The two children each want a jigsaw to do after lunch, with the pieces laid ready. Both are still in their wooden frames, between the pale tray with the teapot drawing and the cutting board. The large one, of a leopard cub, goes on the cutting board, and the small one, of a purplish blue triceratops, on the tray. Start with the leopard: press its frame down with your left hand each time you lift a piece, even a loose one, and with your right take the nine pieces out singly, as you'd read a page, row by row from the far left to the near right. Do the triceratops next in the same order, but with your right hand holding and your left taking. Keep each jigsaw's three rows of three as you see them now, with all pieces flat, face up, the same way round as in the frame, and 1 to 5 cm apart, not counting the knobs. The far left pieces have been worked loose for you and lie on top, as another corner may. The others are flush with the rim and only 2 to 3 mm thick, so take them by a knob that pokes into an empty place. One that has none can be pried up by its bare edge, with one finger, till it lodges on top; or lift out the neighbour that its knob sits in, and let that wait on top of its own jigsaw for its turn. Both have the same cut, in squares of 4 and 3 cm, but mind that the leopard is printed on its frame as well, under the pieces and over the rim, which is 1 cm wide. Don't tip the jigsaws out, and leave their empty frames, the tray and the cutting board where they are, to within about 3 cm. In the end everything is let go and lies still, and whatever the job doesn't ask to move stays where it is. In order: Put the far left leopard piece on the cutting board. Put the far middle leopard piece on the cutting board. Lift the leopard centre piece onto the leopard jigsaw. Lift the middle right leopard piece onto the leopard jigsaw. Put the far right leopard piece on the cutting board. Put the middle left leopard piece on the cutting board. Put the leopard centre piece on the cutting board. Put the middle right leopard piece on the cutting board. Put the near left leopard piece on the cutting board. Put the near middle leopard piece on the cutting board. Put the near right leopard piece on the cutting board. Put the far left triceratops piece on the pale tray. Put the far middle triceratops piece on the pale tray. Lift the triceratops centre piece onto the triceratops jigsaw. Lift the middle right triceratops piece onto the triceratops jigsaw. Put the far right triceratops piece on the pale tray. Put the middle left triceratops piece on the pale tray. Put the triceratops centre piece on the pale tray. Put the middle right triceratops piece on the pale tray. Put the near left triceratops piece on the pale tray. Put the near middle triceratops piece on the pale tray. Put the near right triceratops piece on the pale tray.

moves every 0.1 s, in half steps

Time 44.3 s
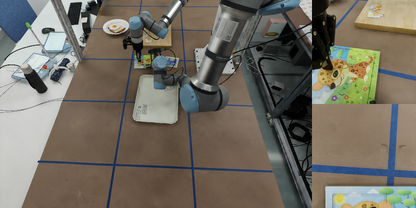C554 R467743526500600500495500600000 L494743514484572568597500523000

R498478500 L502504496
R498474500 L502504496
R498478500 L502504496
R498484500 L502504496
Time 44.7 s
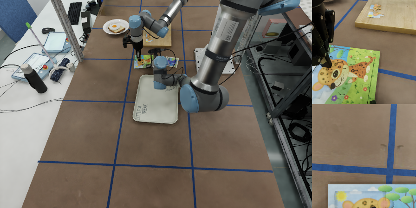C554 R467741526500600500495500600000 L494743514484572568597500523000

R498490500 L502504496
R498494500 L502504496
R498496500 L502504496
L502504496
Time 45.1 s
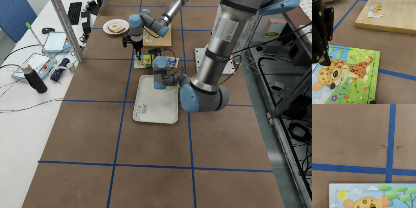C554 R467740526500600500495500600000 L494743514484572568597500523000

L500504496
L502504496
L502504496
L502504496
L502504496
L502504496
L502504496
R500506500500500500522 L502504496
R500512500500500500522 L502504496
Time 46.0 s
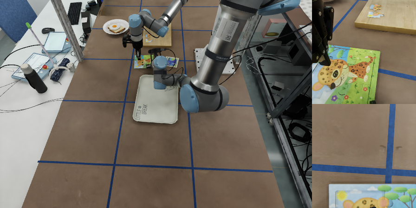C554 R467740526500600500495500600000 L494743514484572568597500523000

R500510498500500500522 L502504496
R500508498500500500522 L500504496
R502504496500500500513 L502504496
R502500494 L502504496
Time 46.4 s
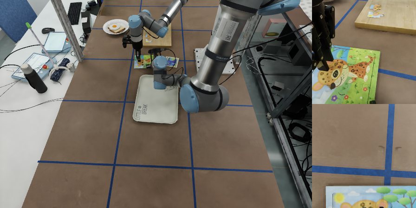C554 R466741526500600500496500600022 L494743514484572568597500523000

R502498494 L502504496
R504498494 L502504496
R502498496 L502504496
L502504496
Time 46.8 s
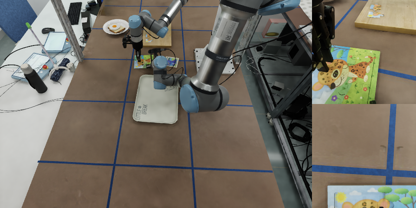C554 R467741526500600500495500600022 L494743514484572568597500523000

L502504496
L502504496
L502504496
L502504496
L502504496
R500506500 L502504496
R500514500 L500504496
R500516500 L502504496
R500518500 L502504496
R500516500 L502504496
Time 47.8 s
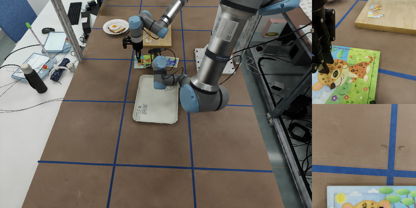C554 R467743526500600500495500600022 L494743514484572568597500523000

R500512500 L502504496
R500508500 L502504496
R500506500 L502504496
L502504496
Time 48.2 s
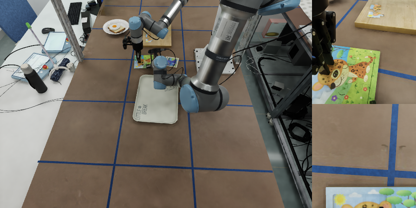C554 R467744526500600500495500600022 L494743514484572568597500523000

L502504496
L500504496
L502504496
L502504496
L502504496
L502504496
L502504496
L502504496
L500504496
L500504496
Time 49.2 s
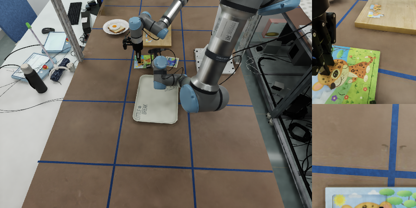C554 R467744526500600500495500600022 L494743514484572568597500523000

R500498500500500500478 L502504496
R500498500500500500478 L502504496
R500498500500500500478 L502504496
L502504496
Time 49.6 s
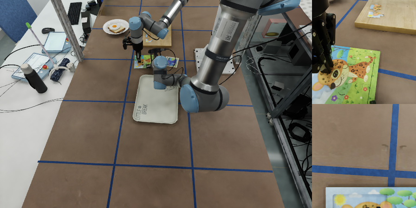C554 R467744526500600500495500600012 L494743514484572568597500523000

R500500500500500500486 L502504496
R500502502500500500489 L502504496
R500502502500500500489 L502504496
R500502502500500500489 L502504496
L502504496
L502504496
L502504496
L502504496
L502504496
L500504496
R500494500 L502504496
R500486500 L502504496
R500480500 L502504496
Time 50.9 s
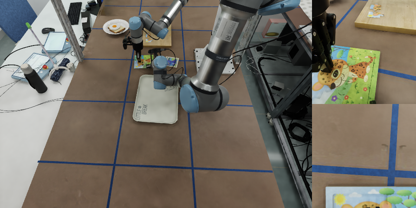C554 R467743526500600500495500600011 L494743514484572568597500523000

R500474500 L502504496
R498478500 L502504496
R498482502 L500504496
R498488502 L502504496
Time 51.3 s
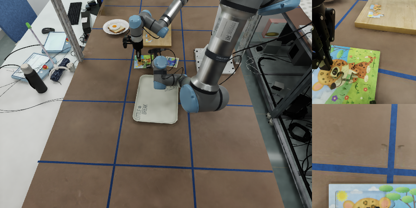C554 R467741525500600500495500600011 L494743514484572568597500523000

R498492502 L502504496
R496496502 L502504496
R496496500 L502504496
L502504496
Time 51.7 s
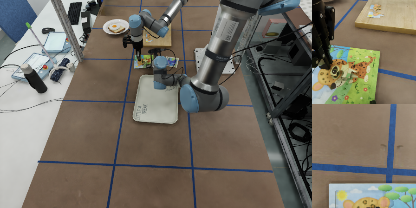C554 R467740526500600500495500600011 L494743514484572568597500523000

L502504496
L500504496
L502504496
L502504496
L502504496
L502504496
L502504496
L502504496
L502504496
R490502488 L500504496
R477502477 L500504496
R457500457 L502504496
R440500442 L502504496
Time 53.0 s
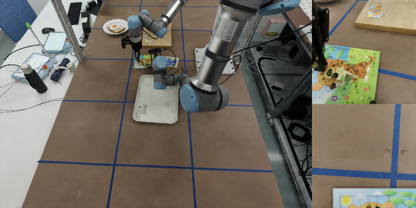C554 R464741523500600500495500600011 L494743514484572568597500523000

R430500432500502500490 L502504496
R426500428 L502504496
R438506438 L502504496
R450512452 L502504496
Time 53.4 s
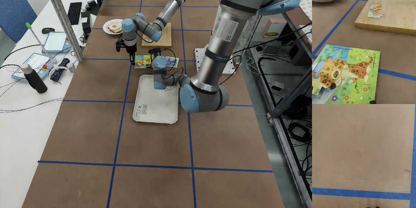C554 R456741515500600501496499600011 L494743514484572568597500523000

R467512469 L500504496
R479512483 L502504496
R490508490 L500504496
R494506496 L502504496
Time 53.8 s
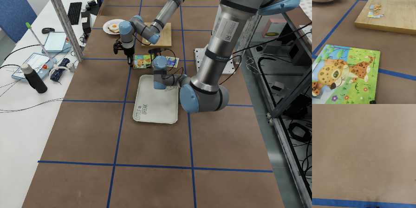C554 R453743512500600501496499600011 L494743514484572568597500523000

R498504498498500500514 L502504496
R498502500498500500510 L502504496
R498500500498500500510 L502504496
R498500500500500500510 L502504496
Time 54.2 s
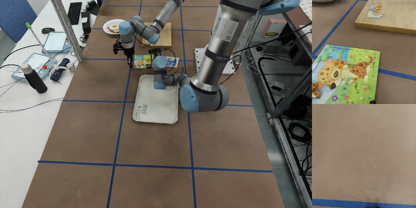C554 R453743511500600500496500600017 L494743514484572568597500523000

R498502502500500500509 L502504496
L502504496
L502504496
L502504496
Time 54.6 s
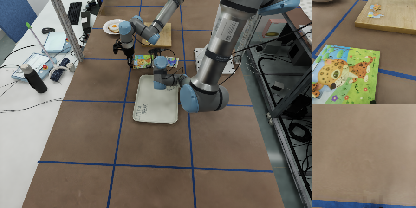C554 R453743512500600500496500600020 L494743514484572568597500523000

L502504496
L500504496
L502504496
L502504496
L502504496
L502504496
L502504496
L500504496
L502504496
L502504496
L502504496
L502504496
L502504496
L502504496
L500504496
L500504496
L502504496
L502504496
R502494500 L502504496
R502488500 L502504496
R508484506500512500500 L502504496
R512482516500522500500 L502504496
R523486525500546500500 L502504496
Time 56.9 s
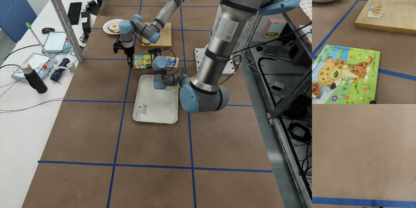C554 R454741511500600500500500600020 L494743514484572568597500523000

R533488531500566500500 L500504496
R543492539502592500500 L502504496
R553498544502610500500 L502504496
R566502548502626500500 L502504496
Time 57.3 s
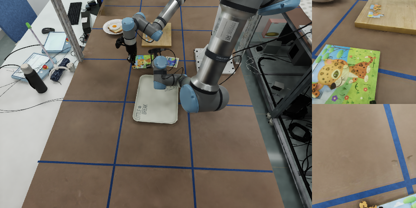C554 R458739515500600500534500594020 L494743514484572568597500523000

R572504554500636500500 L502504496
R574504554500642500500 L502504496
R574504554500642498500 L502504496
R568504552500634498500 L502504496
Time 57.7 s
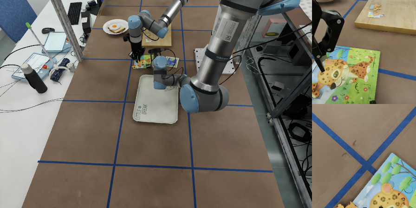C554 R466739521500600500580500560020 L494743514484572568597500523000

R564504548500626498500 L502504496
R555506542500606500500 L502504496
R547508537500588500500 L502504496
R535514527500560500500 L500504496
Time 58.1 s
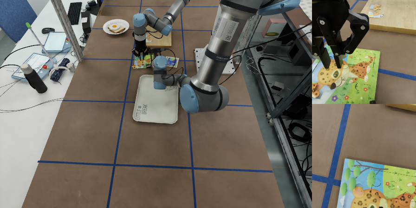C554 R472739526500600500598500518020 L494743514484572568597500523000

R525518517500538500500 L500504496
R516516511500522500500 L500504496
R510514508500510500500 L502504496
R506510504 L502504496
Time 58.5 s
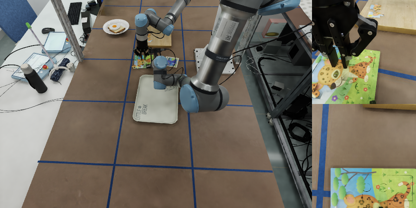C554 R474740528500600500600500506020 L494743514484572568597500523000

R504508502 L502504496
R504506502 L502504496
R504504502 L502504496
R504504502 L502504496
R502504502 L502504496
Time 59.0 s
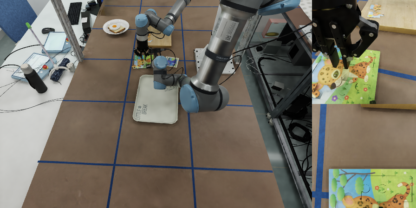C554 R475741528500600500600500505020 L494743514484572568597500523000

L500504496
L500504496
L502504496
L502504496
L502504496
R502506502 L502504496
R504512506 L502504496
R504514504 L502504496
R504516504 L502504496
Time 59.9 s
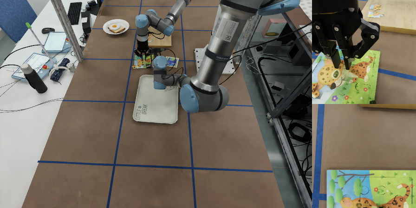C554 R475742528500600500600500505020 L494743514484572568597500523000

R502514502 L502504496
R502510502 L500504496
R502506502 L500504496
R500504500 L502504496
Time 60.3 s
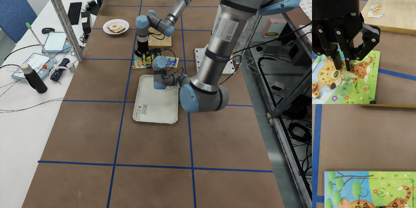C554 R475743529500600500600500505020 L494743514484572568597500523000

L502504496
L502504496
L502504496
L502504496
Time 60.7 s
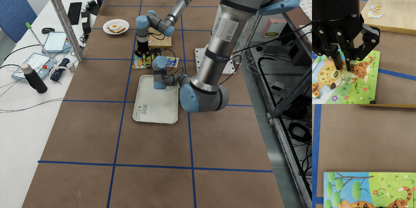C554 R475744529500600500600500505020 L494743514484572568597500523000

L500504496
L502504496
L502504496
L502504496
L502504496
L502504496
L500504496
L500504496
L502504496
R502500502500500498479 L502504496
R502500502500500498479 L502504496
R502500502500500498479 L502504496
